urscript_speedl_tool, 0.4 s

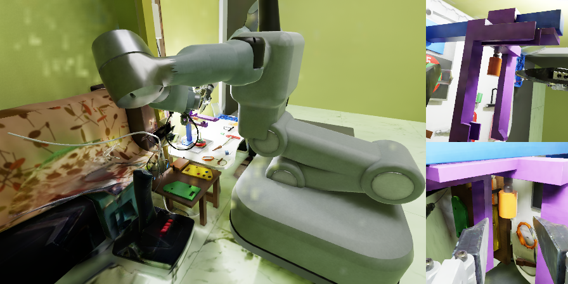R -77 362 1073, -36 71 -61, 32 70 63, 35. L -131 329 958, -9 46 88, 14 -87 47, 101. Camera 567, 0 46 89, 100 1 0

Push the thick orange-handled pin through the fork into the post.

speedl(in_tool([0.021, -0.043, -0.029, -0.09, -0.11, -0.72]), a=5) # right
rq_move(1) # right
speedl(in_tool([0.000, 0.000, 0.000, 0.00, 0.00, 0.00]), a=5) # left
rq_move(0) # left
